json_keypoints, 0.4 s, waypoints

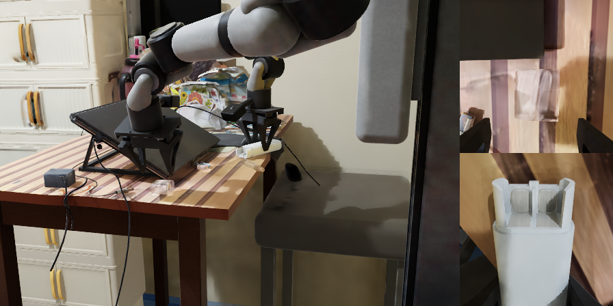R 252 -155 24, -1 0 -100, 87 -50 -1, 38. L 380 180 53, -1 -33 -94, -100 5 0, 52. Camera 31 1043 307, 23 -94 -24, -97 -24 -1
{"right": {"points": [253.4, -155.6, 144.0, 227.4, -140.8, 24.3, 277.4, -169.8, 23.8]}, "left": {"points": [381.4, 220.2, 166.5, 343.5, 182.1, 53.3, 415.7, 178.8, 53.3]}}

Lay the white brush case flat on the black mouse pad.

{"right": {"points": [293.4, -197.0, 202.2, 278.2, -171.6, 83.7, 319.0, -189.9, 83.0]}, "left": {"points": [381.6, 220.1, 166.7, 343.5, 182.2, 53.4, 416.3, 178.8, 53.5]}}
